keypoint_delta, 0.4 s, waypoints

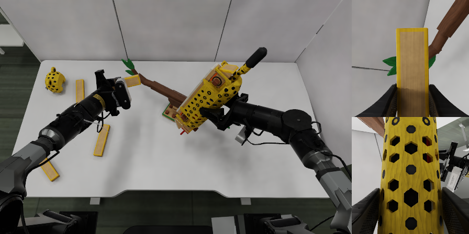R 106 566 309, -79 39 48, -60 -26 -76, 62. L -175 634 418, 28 52 80, 23 78 -59, 31. Camera 856, 1 90 43, 100 -2 0

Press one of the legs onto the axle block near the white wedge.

R500500500475489469524511531 L524495472531460509557505469
